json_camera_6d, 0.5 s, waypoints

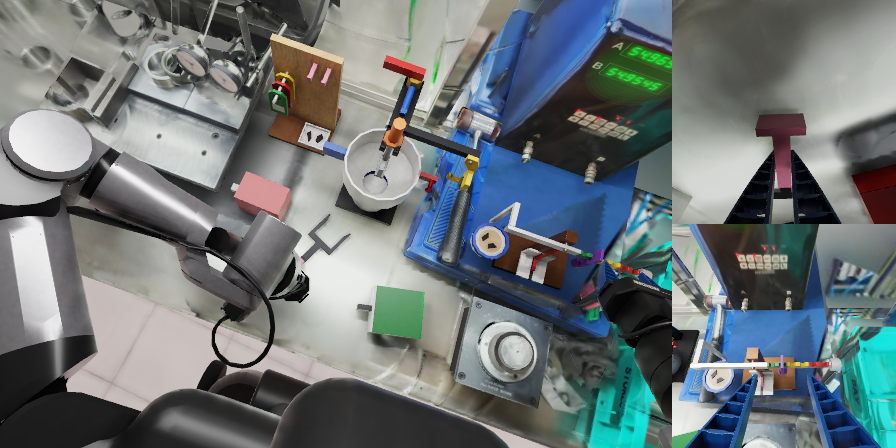R 395 69 613, 19 -46 87, 94 33 -3, 49. L -89 90 861, 4 17 98, -71 -69 14, 14. Camera 882, 6 -26 -96
{"right": {"position": [0.395, 0.069, 0.613], "rotation": [0.269, -0.827, -0.493, 0.945, 0.326, -0.031], "gripper": 0.049}, "left": {"position": [-0.089, 0.090, 0.861], "rotation": [-0.708, 0.700, -0.095, -0.706, -0.694, 0.145], "gripper": 0.014}}

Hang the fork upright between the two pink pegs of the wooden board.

{"right": {"position": [0.395, 0.069, 0.613], "rotation": [0.269, -0.828, -0.493, 0.945, 0.326, -0.032], "gripper": 0.050}, "left": {"position": [-0.097, 0.012, 0.750], "rotation": [-0.215, 0.936, -0.278, -0.975, -0.188, 0.121], "gripper": 0.000}}
